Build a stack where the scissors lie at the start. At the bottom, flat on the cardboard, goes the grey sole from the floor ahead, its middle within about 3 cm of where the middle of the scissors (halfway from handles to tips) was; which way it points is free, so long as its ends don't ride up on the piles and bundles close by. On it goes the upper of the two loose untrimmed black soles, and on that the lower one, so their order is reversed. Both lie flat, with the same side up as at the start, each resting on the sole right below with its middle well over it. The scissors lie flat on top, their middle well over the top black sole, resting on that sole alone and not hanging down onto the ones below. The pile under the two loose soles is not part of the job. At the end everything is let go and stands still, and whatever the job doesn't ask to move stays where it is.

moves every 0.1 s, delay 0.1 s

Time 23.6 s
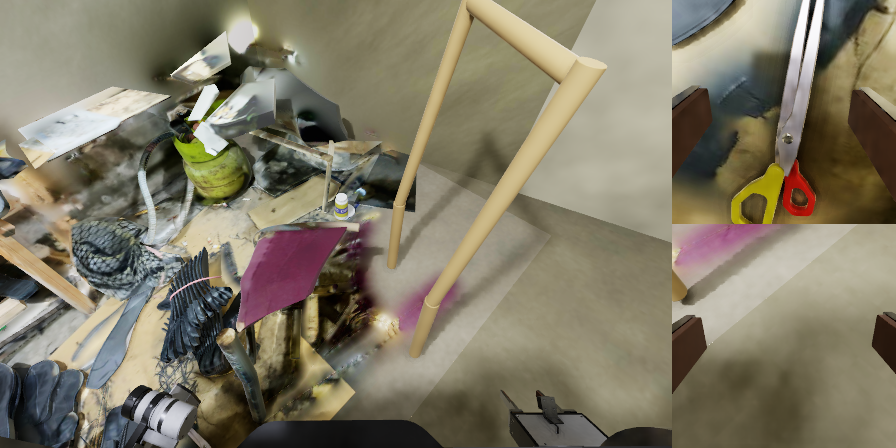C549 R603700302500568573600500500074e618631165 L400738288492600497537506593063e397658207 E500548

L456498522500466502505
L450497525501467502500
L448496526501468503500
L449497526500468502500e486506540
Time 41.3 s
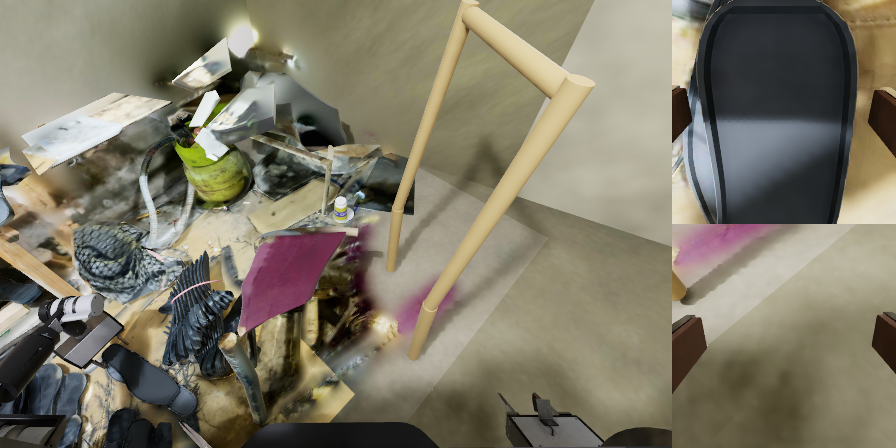C548 R600707304501568573600500500074e614634168 L321755345499600500547500588075e349652269 E500548

L504485494501503500500
L508485489501505500500
L518487474501512501500
L528489463502519502500
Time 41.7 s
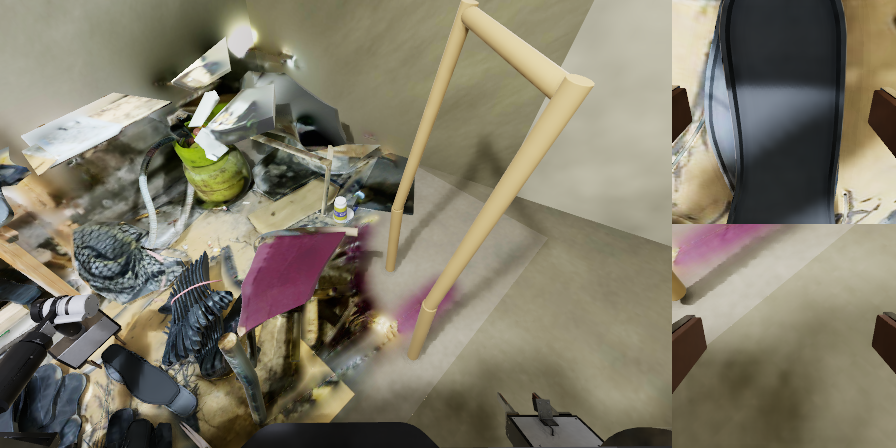C548 R600707304501568573600500500074e614634168 L325748341499600502554499584075e348654260 E500548

L533491455503521502500
L534489453503522502500
L534490450502523502500
L535489453502523502500
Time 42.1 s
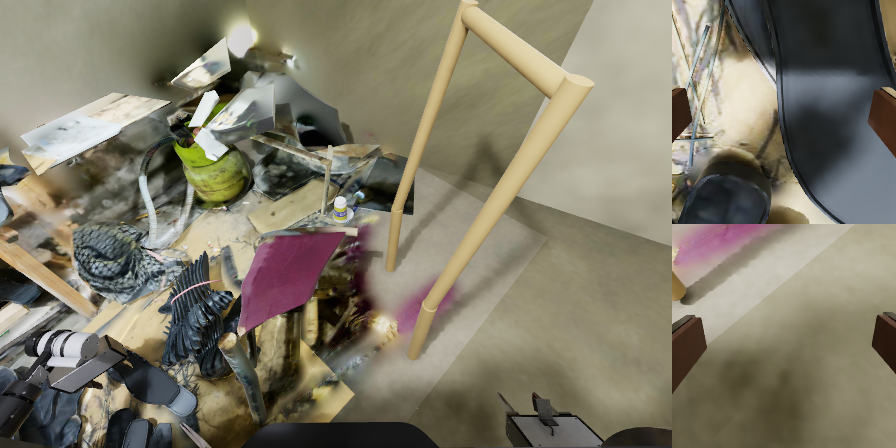C548 R600707304501568573600500500074e614634168 L339743323497600507579498562075e349656234 E500548

L535490451502522502500
L534489452503522502500
L531490456502520502500
L529491459501518501500e503487459
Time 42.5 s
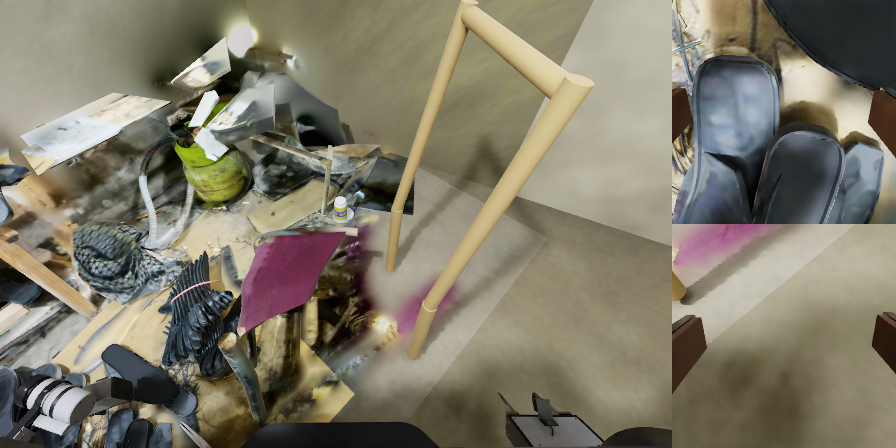C548 R600707304500568573600500500074e614634168 L356737301497599514596499528075e348652209 E500548

L521493471501513501500e504490471
L513496481501508501500
L506498491500504500500
L501499498
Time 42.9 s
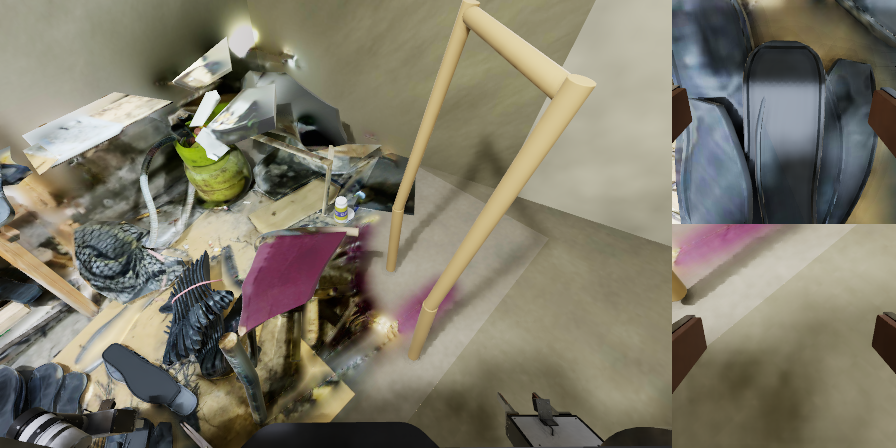C548 R600707304500568573600500500074e614634168 L362735292498599515599500514075e348648199 E500548

hold
hold
hold
L500507499
L501513498498500500500
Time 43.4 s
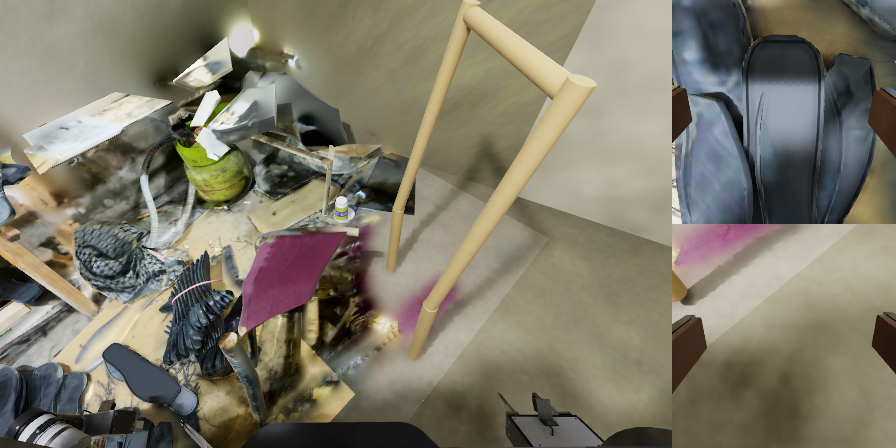C548 R600707304501568573600500500074e614634168 L362736293498599515599500514075e348648200 E500548

L501524497495500500500
L501533497494501499500
L501528498497501500500
L500522500
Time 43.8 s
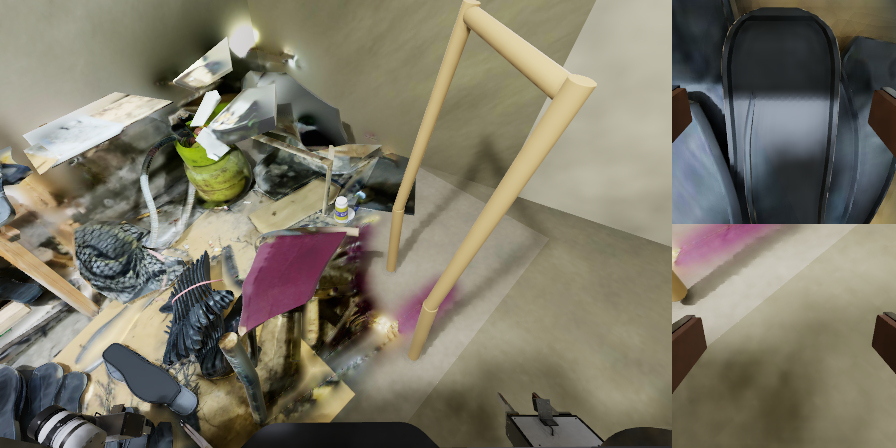C548 R600707304501568573600500500074e614634168 L363748291498600509599500512075e349651204 E500548

L500514499
L500508500
L500505500
hold
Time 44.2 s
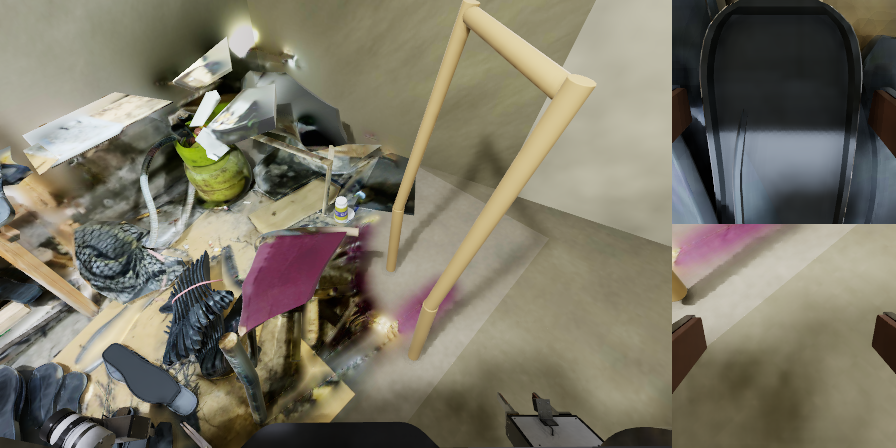C548 R600707304501568573600500500074e614634168 L363753291498600509599501513075e350652205 E500548

L500500500500500500460
L501500500500500500460
L500500500500500500460
L500500500500500499460
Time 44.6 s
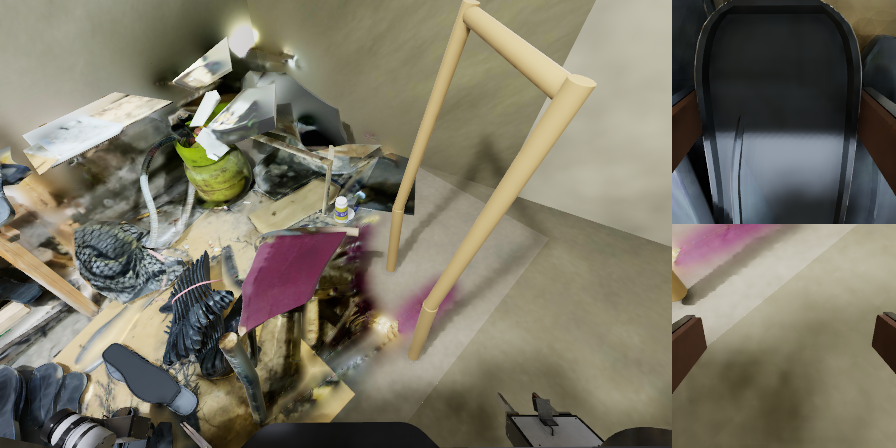C548 R600707304501568573600500500074e614634168 L363753291498600509599500513059e350652205 E500548

L500500500500500500460
L500495500
L501490500
L498483502
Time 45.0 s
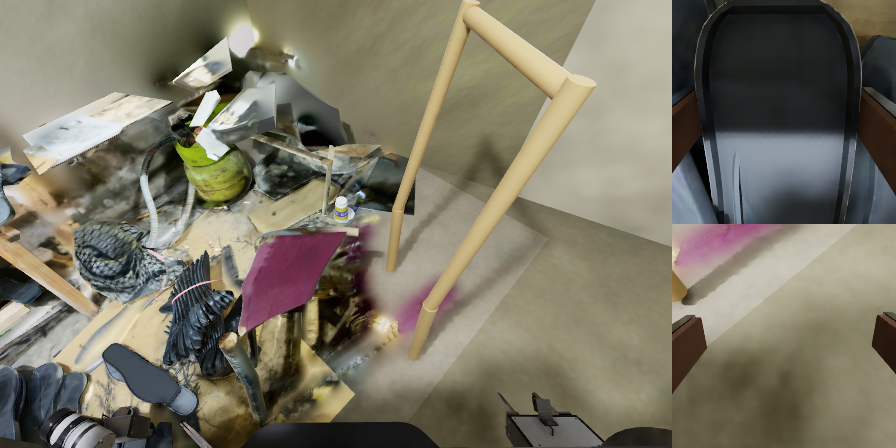C548 R600707304501568573600500500074e614634168 L363752291498600509599501513059e350652205 E500548

L496478505
L496483506
L496488506
L497494504
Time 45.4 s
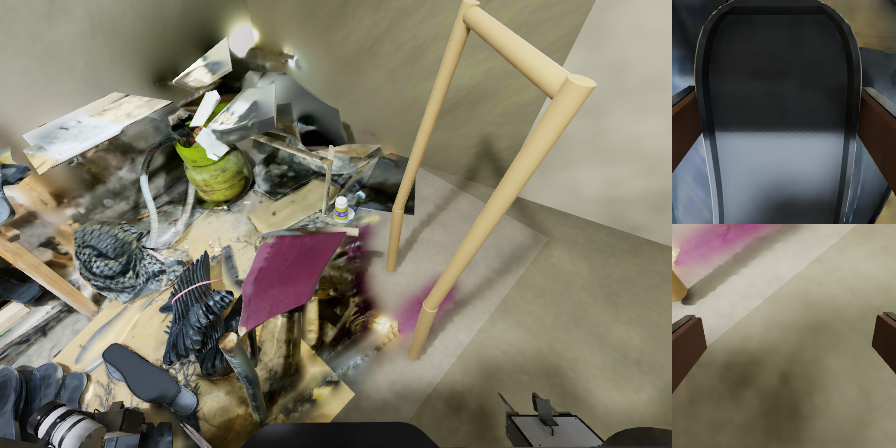C548 R600707304501568573600500500074e614634168 L361744293498600509599501513059e348651205 E500548

L499498501
Le504501498
Le504501499
hold
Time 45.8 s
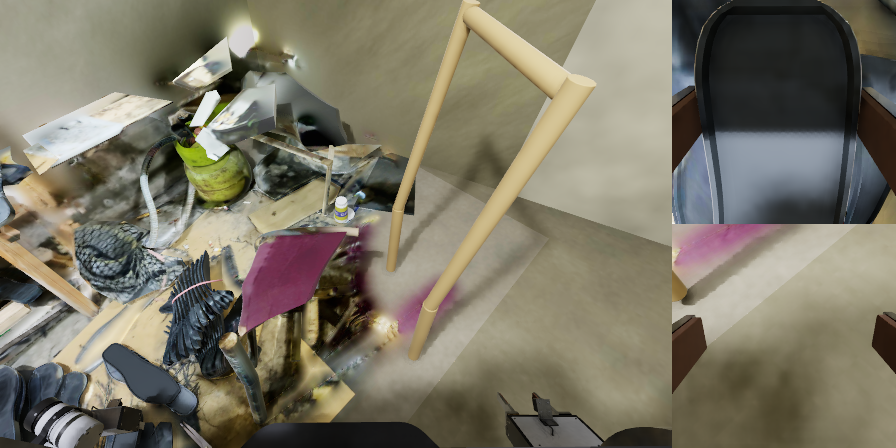C548 R600707304501568573600500500074e614634168 L361743294498600509599501513059e348651206 E500548

hold
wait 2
L495499506500497499490
L491498513500493499490
L482495525500487500490
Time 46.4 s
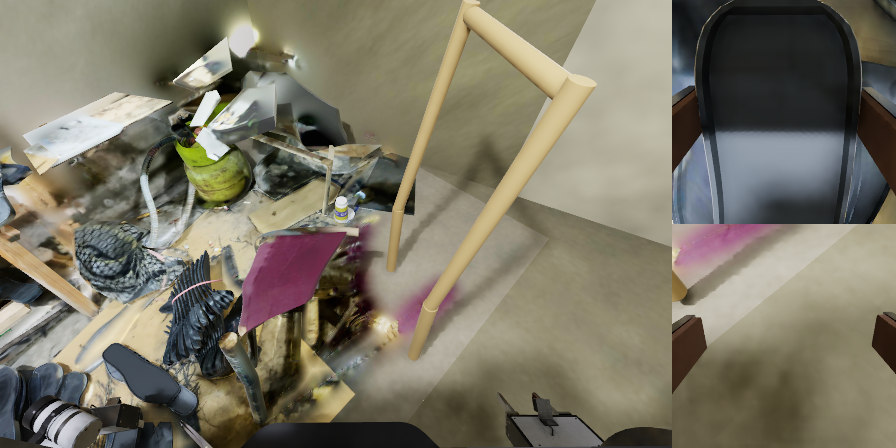C548 R600707304501568573600500500074e614634168 L359743295499600509599500516059e348651208 E500548

L474493535501483500490
L470491542501480500490
L468491545500478500490
L467491547501478500490
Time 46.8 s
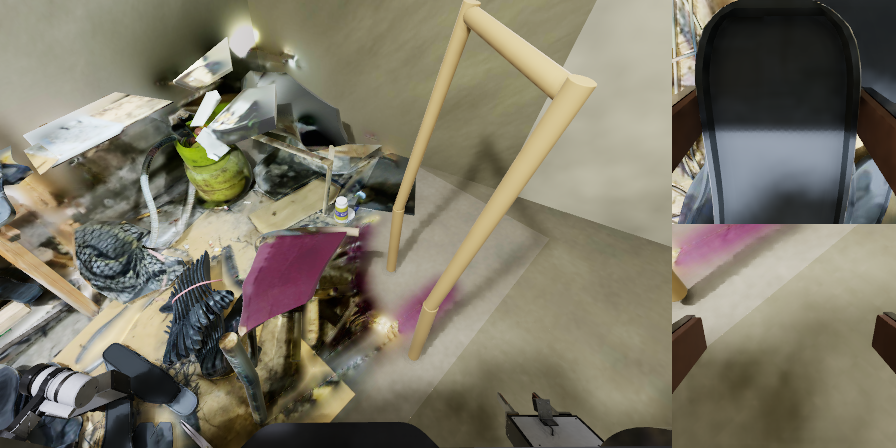C548 R600707304501568573600500500074e614634168 L347740310496600508590500543059e349655221 E500548

L467490547501478500490
L467490547501478500490
L467490547501478500490e507501552
L471492540501477500490e509499549
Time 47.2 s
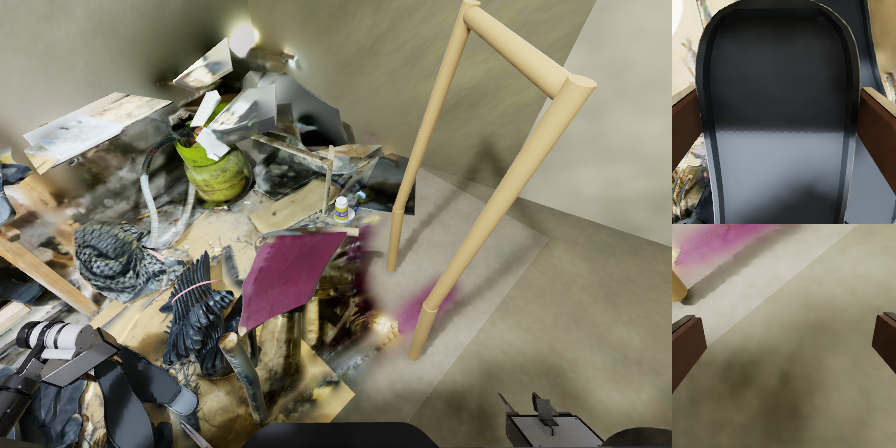C548 R600707304501568573600500500074e614634168 L332737330494600507570500571059e351657241 E500548

L475493537501475500490
L482501527500486500490
L487507520
L493511509
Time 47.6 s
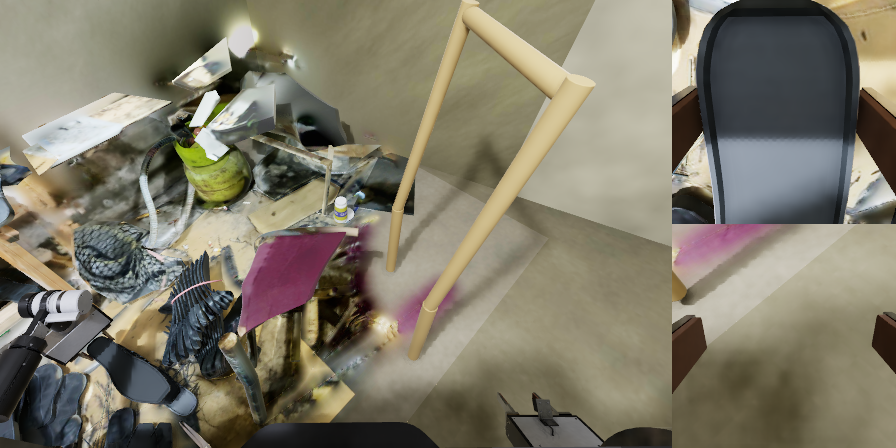C548 R600707304501568573600500499074e614634168 L322737344492600505549499587059e353656258 E500548

L499513503
L500514500
L500513500
L501512500
